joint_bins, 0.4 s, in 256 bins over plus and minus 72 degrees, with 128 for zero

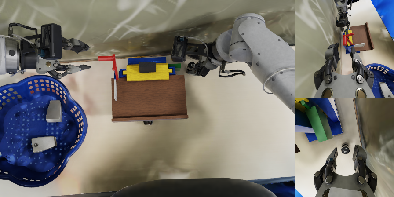R joints -2 -63 -4 -57 -18 -46 48, 550 -113 39, 8 42 -90, 98 -18 0, 49. L joints -12 -28 15 -83 47 -53 26, 481 179 247, 16 -90 -40, -96 -5 -26, 33. Camera 189 27 908, 28 0 -96, 0 -100 0

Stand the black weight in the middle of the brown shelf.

128 127 128 129 128 127 127 0 125 128 132 128 128 129 129 68
